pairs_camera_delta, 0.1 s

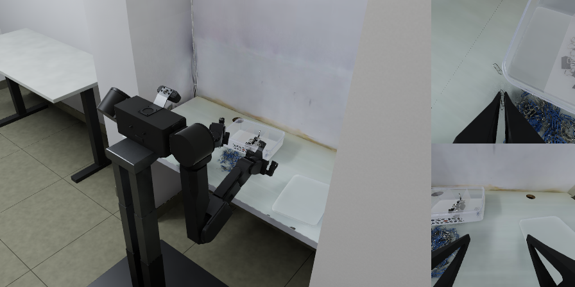R 228 78 1823, 61 -10 79, 76 36 -54, 99. L 20 6 2081, 7 43 90, 98 14 -14, 7. Camera 1214, 0 -83 -56

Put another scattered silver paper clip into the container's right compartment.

R: grip=-1 | L: position x=-2 y=-9 z=-19 rotation rx=-0.9 ry=+5.9 rz=+1.2 grip=-2
